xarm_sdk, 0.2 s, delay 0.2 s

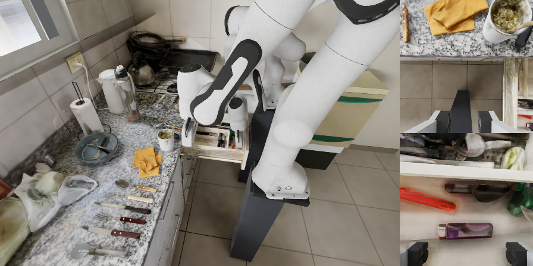R 130 -47 -110, -20 -16 -97, 9 -99 14, 77. L 329 285 164, 0 0 -100, 7 -100 0, 26. Camera 169 837 694, 17 -73 -67, -97 -23 0
right.set_servo_cartesian([129.8, -46.5, -110.3, 171.8, 12.2, 3.6])
right.set_gripper_position(836)
left.set_servo_cartesian([328.6, 285.3, 164.4, -179.9, 0.1, 3.9])
left.set_gripper_position(286)

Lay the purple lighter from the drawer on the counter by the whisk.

right.set_servo_cartesian([125.8, -41.2, -137.3, 172.4, 12.0, 2.4])
right.set_gripper_position(850)
left.set_servo_cartesian([328.7, 285.4, 164.5, -179.9, 0.1, 3.9])
left.set_gripper_position(288)
